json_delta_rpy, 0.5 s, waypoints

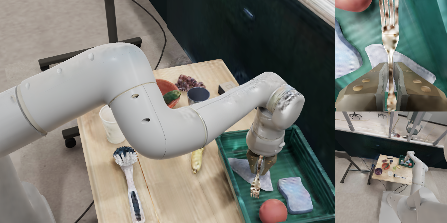R 726 -210 51, 0 1 -100, -80 60 0, 6. Camera 231 -831 971, 25 69 -68, 94 -34 0

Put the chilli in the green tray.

{"arm": {"position": {"x": 0.7, "y": -0.1, "z": -9.4}, "rotation": {"roll": -0.4, "pitch": -0.1, "yaw": 0.0}, "grip": 0.19}}
